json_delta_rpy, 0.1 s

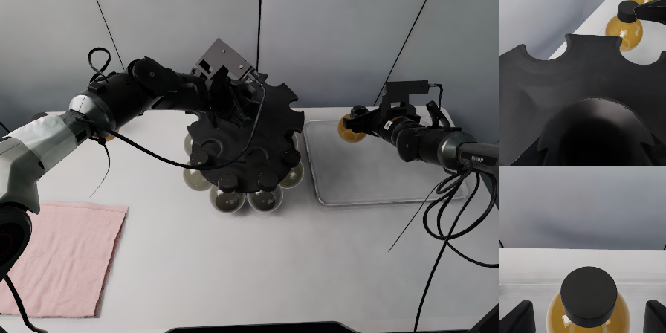R 509 -292 134, 83 4 -56, 5 -100 0, 63. L 439 3 251, 46 -67 -58, -82 -58 1, 38. Camera 1 16 687, 55 -3 -84, -3 -100 2

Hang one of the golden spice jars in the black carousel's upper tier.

{"right": {"position": {"x": 5.8, "y": -0.1, "z": -5.6}, "rotation": {"roll": 0.0, "pitch": -0.1, "yaw": -0.2}, "grip": 0.64}, "left": {"position": {"x": -0.3, "y": 0.2, "z": 0.0}, "rotation": {"roll": 0.0, "pitch": 0.0, "yaw": -2.2}, "grip": 0.36}}
